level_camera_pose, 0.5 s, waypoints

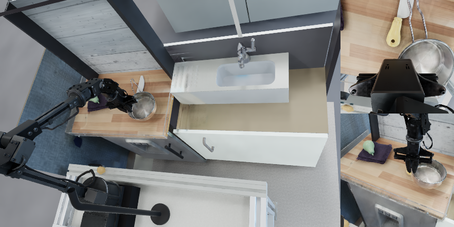R -413 639 343, -1 100 -1, 100 1 6, 5. Camera 700, -36 85 40, 92 39 0
R397660336499600499600501506005

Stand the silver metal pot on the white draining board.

R421656335500600500574500568000
